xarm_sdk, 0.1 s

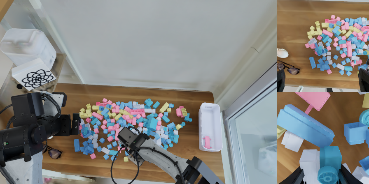R 206 13 35, 2 1 -100, 80 -60 1, 38. L 272 276 331, 50 1 -87, 0 -100 -1, 98. Camera 66 5 924, 47 2 -88, 2 -100 -2
right.set_servo_cartesian([206.0, 12.6, 35.1, 179.5, -0.8, 53.0])
right.set_gripper_position(328)
left.set_servo_cartesian([271.6, 276.0, 331.1, -179.5, -29.8, -0.3])
left.set_gripper_position(850)

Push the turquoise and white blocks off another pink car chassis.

right.set_servo_cartesian([196.3, 9.2, 31.3, 180.1, -0.4, 45.1])
right.set_gripper_position(244)
left.set_servo_cartesian([271.7, 276.1, 331.4, -179.5, -29.9, -0.3])
